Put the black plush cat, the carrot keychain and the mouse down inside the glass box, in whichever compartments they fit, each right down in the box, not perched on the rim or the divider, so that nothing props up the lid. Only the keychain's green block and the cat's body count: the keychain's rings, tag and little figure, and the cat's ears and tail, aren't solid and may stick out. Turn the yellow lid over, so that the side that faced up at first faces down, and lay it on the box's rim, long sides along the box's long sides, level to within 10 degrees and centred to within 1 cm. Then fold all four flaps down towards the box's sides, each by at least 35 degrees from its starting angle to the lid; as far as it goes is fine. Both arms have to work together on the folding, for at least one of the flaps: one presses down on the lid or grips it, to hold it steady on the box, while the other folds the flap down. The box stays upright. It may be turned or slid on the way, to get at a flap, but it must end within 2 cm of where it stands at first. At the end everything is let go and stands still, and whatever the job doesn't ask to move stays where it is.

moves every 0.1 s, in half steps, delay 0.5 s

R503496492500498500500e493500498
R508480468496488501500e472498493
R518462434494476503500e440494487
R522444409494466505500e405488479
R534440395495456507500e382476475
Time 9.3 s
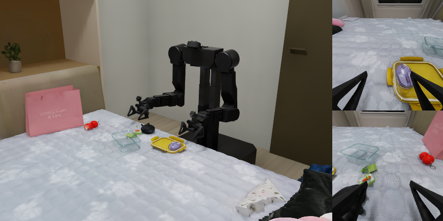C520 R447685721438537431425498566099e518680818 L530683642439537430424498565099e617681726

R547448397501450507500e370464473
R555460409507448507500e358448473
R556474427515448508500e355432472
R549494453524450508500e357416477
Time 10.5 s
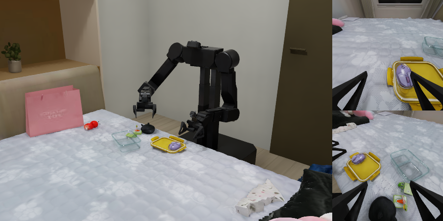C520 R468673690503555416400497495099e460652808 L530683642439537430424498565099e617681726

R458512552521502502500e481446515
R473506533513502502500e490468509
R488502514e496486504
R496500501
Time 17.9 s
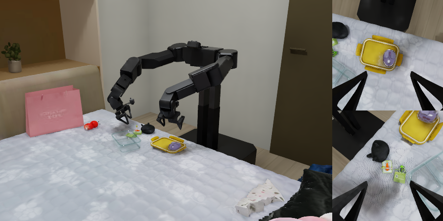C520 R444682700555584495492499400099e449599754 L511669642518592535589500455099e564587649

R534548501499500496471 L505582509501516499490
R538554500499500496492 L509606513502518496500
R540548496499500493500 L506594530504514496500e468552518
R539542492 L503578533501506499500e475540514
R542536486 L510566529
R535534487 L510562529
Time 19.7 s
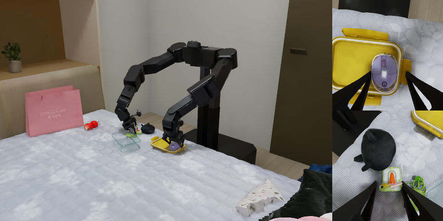C520 R454702702553585497493501400056e452612753 L516699645522592531582500443078e560604652

L496496501
L496496501
hold
hold
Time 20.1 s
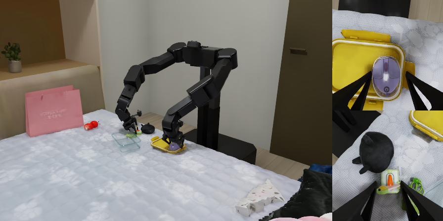C520 R455702701554584496492500400056e452612752 L516701647523592532582500443078e560605653

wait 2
R500500500500500500494 L500500500500500500494
R500500500500500500494 L500500500500500500494
R500500500500500500488 L500500500500500500488
R500500500500500500488 L500500500500500500488
R500500500500500500488 L500500500500500500488
R500500500500500500488 L501500499500500500488
R500500500500500500488 L501500499500500500488
R500500500500500500488 L501502499500500500488
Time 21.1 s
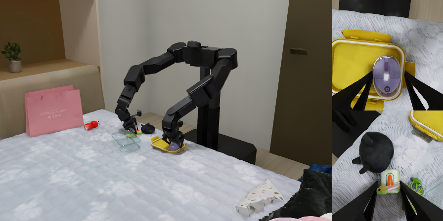C520 R455702701554584496492500400050e452612752 L516700647522592532582500443072e560605653

R500500500500500500494 L501500499500500500494
R500500500500500500494 L501500499500500500494
R496474501500500500494 L501476499500500500494
R493450501500500500504 L501450499500498500504
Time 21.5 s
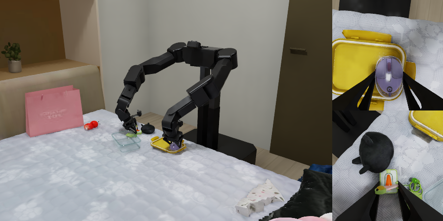C520 R455702701554584496492500400038e452612752 L516700648522592532582500443058e560605653

R486418491497512503500 L480426496501476501500
R477394481496526504500 L471420486501450504500
R482410468493546501500 L463440483500438506500
R490438463494562500500 L463456480503434506500
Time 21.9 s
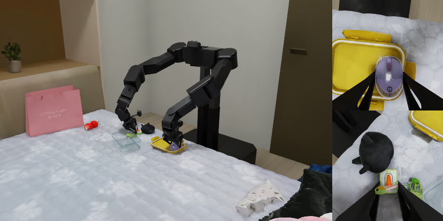C520 R455702701554584496492501400037e452611753 L516700648523592532582500443058e560604652

R502466463492566494500e481558583 L460468480504432504500
R495488474496568496500e484544577 L460474477503430506500
R478498493505564506500 L464488484505432506500
R498490486500560500500 L462490488508432506500
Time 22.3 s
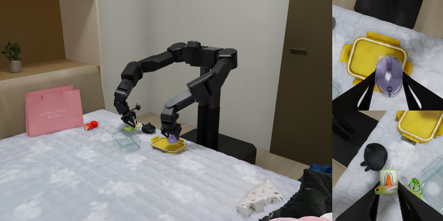C520 R452689699551585488475502403037e447607760 L511688649514592537593500464058e561599651

R518492481500556500500 L460492485508430506500
R520488474497556500500 L454490491509428510500
R522482471494556500500 L448492502512428510500
R515486472496558501500 L450494499512422510500
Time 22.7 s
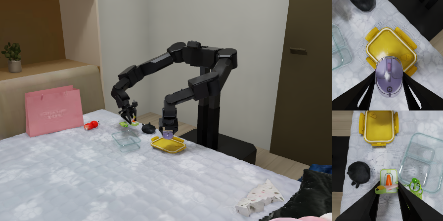C520 R449682690538584461428500430038e443616775 L503681645492592539599503512058e565602650

R515488472497558500500 L457502491514416509500e538594533
R517490465497558500500 L475514490513424502500e541566524
R526488454494556500500 L485508489497440497500
R523490454496558501500 L466490490500438506500
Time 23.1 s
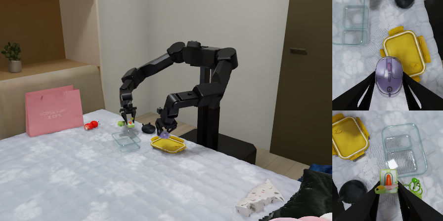C520 R447682686517585450405500468038e443622784 L497679641475592531586506551058e571616650

R516494458496560501500 L458484498500440508500
R512496459496560501500 L449488509502440509500
R503500462499562501500 L448490515504440510500e468536543
R496504466500566500500 L453490508502440509500e460526539
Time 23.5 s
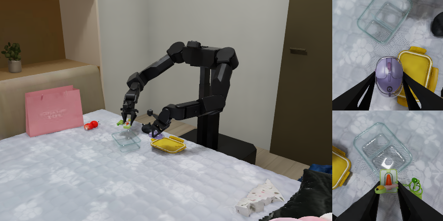C520 R443682681486585450404500526038e448632782 L486680640457589515538503592058e576639659

R491500470500554500500 L467492503500454503500
R489488470500540503500 L465496515504466504500
R482482484500522506500 L480498510501482501500
R485486492501506504500 L494502508
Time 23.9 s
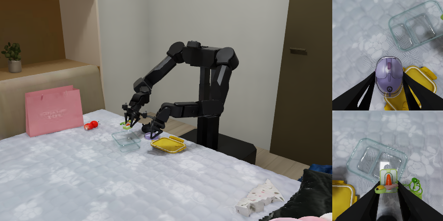C520 R445682675463584460426500568038e457638767 L479679635452588492488502599058e575648667

R489486497 L503502497
R487486495 L504502496
R489484494 L504502496
R490482495 L504502496
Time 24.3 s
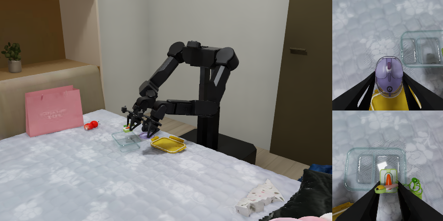C520 R446684670454585475454501589038e466640753 L473678635455586477456501590058e568651673

R493484495 L503502497
R499492496
hold
hold
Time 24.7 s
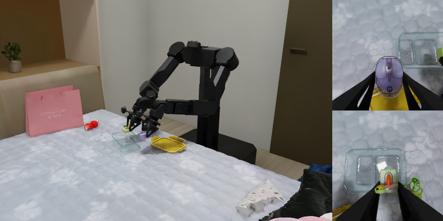C520 R445684670453585477456500590038e467639751 L472678636455586478456500590058e566652674

hold
R485504489
R470510482
R453522481
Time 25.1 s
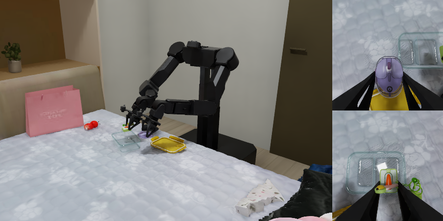C520 R444682669452584476456500590038e467638750 L472678636455586478456500590058e566652674

R454530474
R472546485500504494500
R487556498503504494500
R501564507503504494500
R508568509503504494500
R515564508503502492500
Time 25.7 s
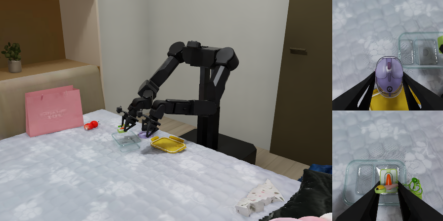C520 R437684665450583475454499589038e468637749 L472678636455586478456500590058e566652674

R516570518506504489500
R516566523508504488500
R514558528509504489500
R514550528507504490500
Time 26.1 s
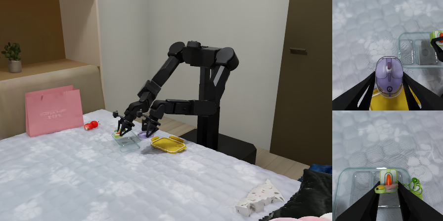C520 R432689662448581474455500589038e471637745 L472678636455586478456500590058e566652674

R513548526507504490500
R513548526507504490500
R513548526507504490500
R512544525506502492500
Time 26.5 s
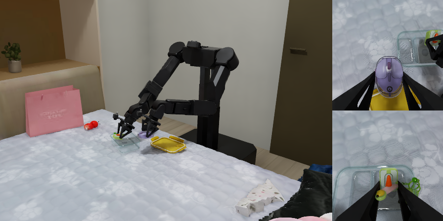C520 R432692660448580472454501589038e473637743 L472678636455586478456500590058e566652674

R504504502
R500500500500500500500
R500500500
hold
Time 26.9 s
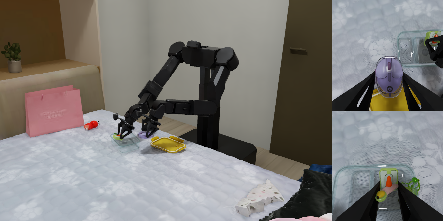C520 R433695662449582474455500589038e473637743 L472678636455586478456500590058e566652674

hold
R499498496
R499496493500496500500
R492494491500494500500
R492492488497494500500
R493490487
R495488486497496500500
R493486490
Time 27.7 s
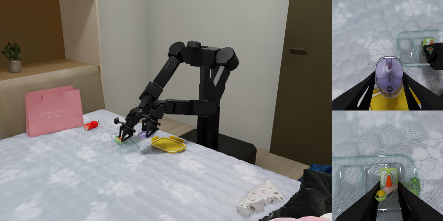C520 R434700664451584477456499590038e474639744 L472678636455586478456500590058e566652674

R493486493
R493486493
R495486491
R495486491
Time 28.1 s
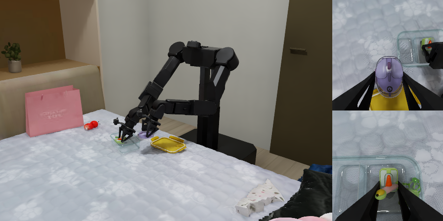C520 R433700663452584475453499588037e474639744 L472678636455586478456500590058e566652674

R493486493
R495486494
R497490494
R499490493
R497490494
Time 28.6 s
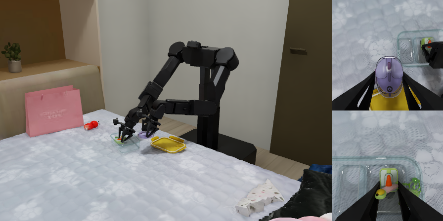C520 R433700663452584474452500588037e473638744 L472678636455586477456500590058e567652674

R497490494
R497490494
R499494496
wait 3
R501500499500500500514
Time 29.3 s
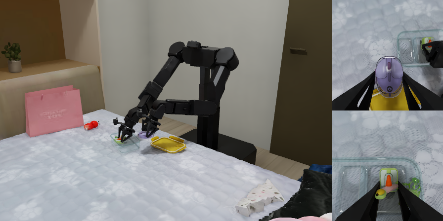C520 R433700663453584474452500588037e473638744 L472678636455586477456500590058e567652674

R501500499500500500509
R500500500500500500505
hold
hold
hold
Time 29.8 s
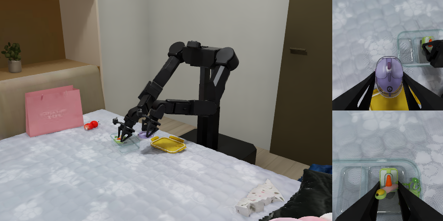C520 R432699662452584474452500588039e473638743 L472678636455586477456500590058e567652674

R501474501
R504446504
R512414508496490504540
R517400522497484506540
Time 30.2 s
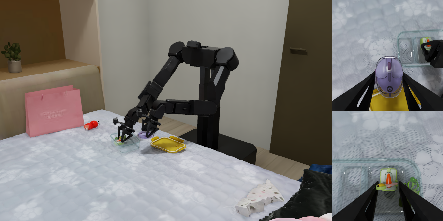C520 R432699662452584474452500588046e473638744 L472678636455586477456500590058e567652674

R544430557497464506540
R573466585496448504522
R594496612500442500510
R602506621501440499500
R597488609499442501500
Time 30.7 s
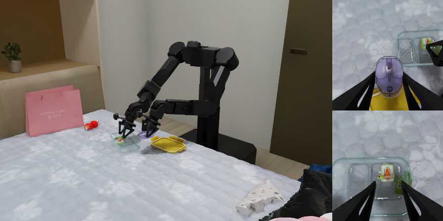C520 R435689666455586476452500588069e468638749 L472678636455586477456500590058e567652674

R596484608499444499500
R597490612500444497500
R595496619504446496500
R579496598503458497500e483470591
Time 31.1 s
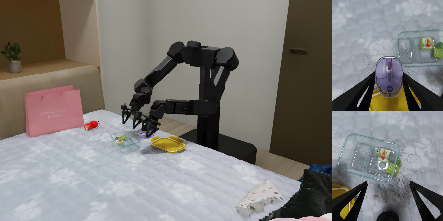C520 R446683683465586463427499568099e456640773 L472678636455586477456500590058e567652674

R563494575500468497500
R539500543501480499500
R520506522503494497500
R510508507
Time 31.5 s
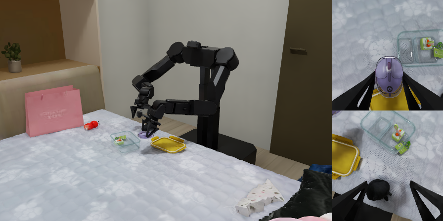C520 R462680703481586453406499535099e450639797 L472678636455586477456500590058e567652674

R508508506
R508508506
R508508506
R508506506
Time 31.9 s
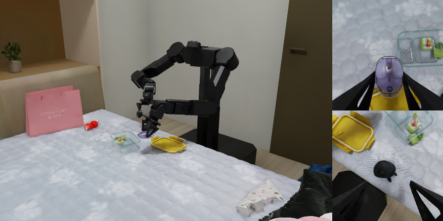C520 R471678715491586450401499517099e447634810 L472678636455586477456500590058e567652674

R507504505
R504502502
hold
hold
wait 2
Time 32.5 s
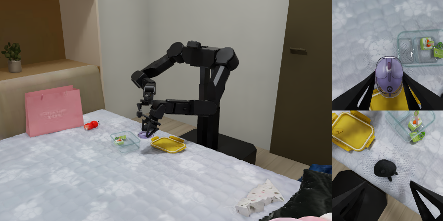C520 R472679715492587451401500517099e448635810 L472678636455586477456500590058e567652674

L494498505500500503500e500498497
L478490515500502506500e495488491
L459484529501506507500e487474482
L443476544500508508500e476460476
L434466547495508507500e466444469
L444478546497508503500e466438469
L456496541496504498500e467436470
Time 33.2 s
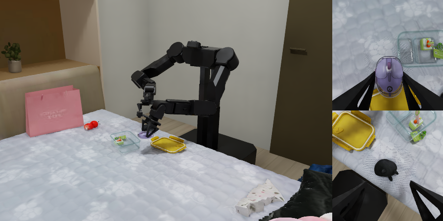C520 R472679716492587451401500516099e448635810 L472678636455586478455499589058e567652674

L475514529495498494500e469436472
L489522518493496490500e471436475
L503524500491494487500e475442479
L509522489489494488500e478450485
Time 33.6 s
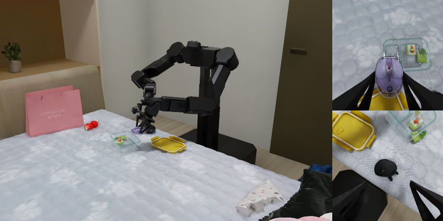C520 R472679716492587451401500516099e448635810 L461675646447583483458492591058e563644669

L511518485492494491500e485460489
L509510486493496493500e490474493
L503500489494498497500e494486497
L499494496
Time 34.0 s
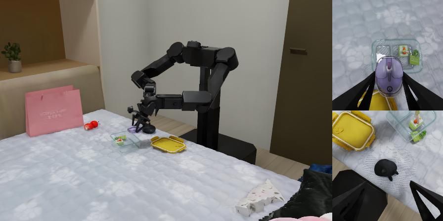C520 R472679716492587451401500516099e448635810 L456678653450585482456493589058e557633664

L499494496
L497494497
L497494497
L497494500
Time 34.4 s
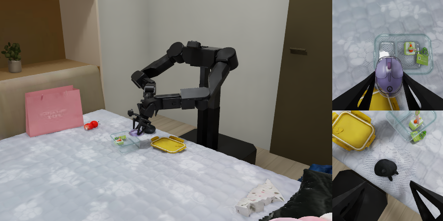C520 R472679716492587451401500516099e448635810 L458682652456587477452498588058e555627663

L497496500
hold
hold
R505516493 L486502494
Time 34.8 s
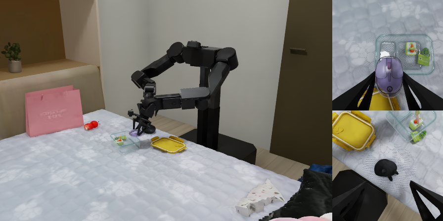C520 R472679716492587451401500516099e448635810 L458682651456587476451499587058e555626662

R509534486 L474508486
R511552479 L460514474499496501500
R506560471 L447514481498498504500
R496558471 L454526485
R490554474 L468534480
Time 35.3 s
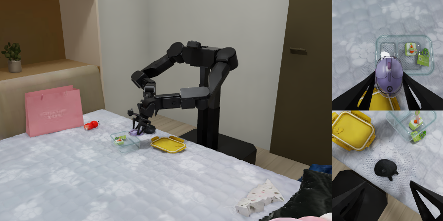C520 R472680716492587451401500516099e448635809 L458681651455586476452500588058e554625663

R484550477 L489544483501494499500
R484548477 L502546490501494499500
R487540480 L503542500
R488534484 L501538510
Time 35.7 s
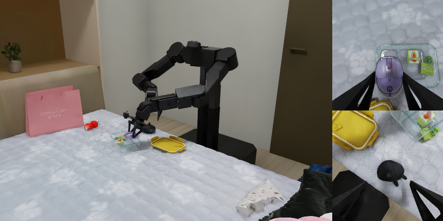C520 R476687712494587451401502515099e450639807 L451683647454585475453501588058e548624666

R489520491 L504532513
R492510497 L508524509
R493504498 L508522509
R494504497 L507522510
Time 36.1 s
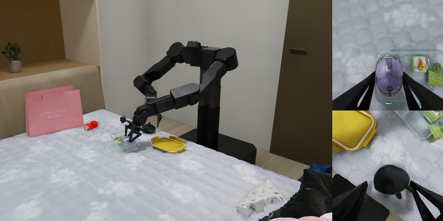C520 R475696707494587451401502515099e452643802 L447689642452584473452501588058e541622672

R494504497 L507522510
R494504497 L507522510
R496502498 L508522512
L509522510
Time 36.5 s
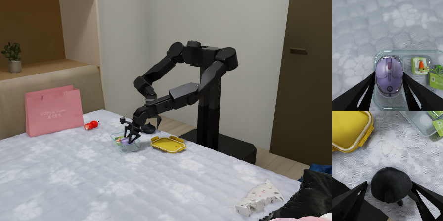C520 R474699706493587451401501516099e453644800 L446690642452583472452501588058e539622673

L508522512
L508522512
L508522512
L508522509
L507522510
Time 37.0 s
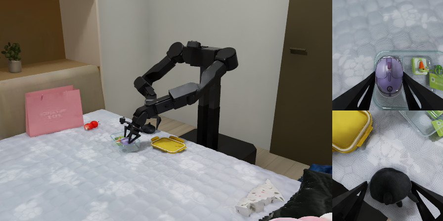C520 R474700706492587451401500516099e453644800 L446690642452583472451501587058e539622674

L508516512
L508508512
L505500514503504497500
L501492516501506499500
L501500513
L497504511
L494502503
L492500497
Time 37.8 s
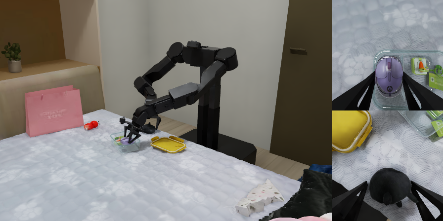C520 R474700706492587451401500516099e453644800 L446690643453584473450500587058e539623674

L495502494
L496502498
L496498498
L496496498
